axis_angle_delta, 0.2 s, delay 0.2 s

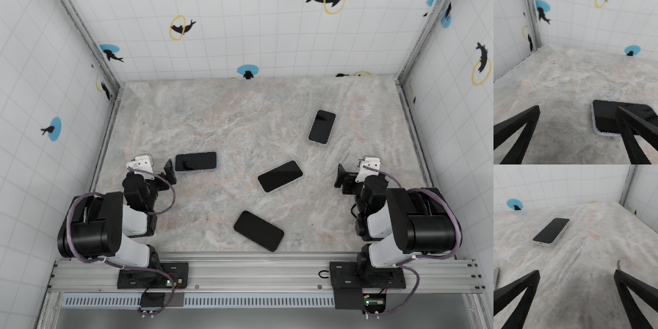R 317 -310 64, 93 -2 -36, -5 -100 -7, 93. L 333 328 80, 95 4 -31, 8 -99 11, 93. Camera -163 -14 951, 49 5 -87, 1 -100 -5

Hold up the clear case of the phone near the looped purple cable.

left position: 4.6 -1.7 -0.9; rotation: -0.84 0.52 0.15 21.6
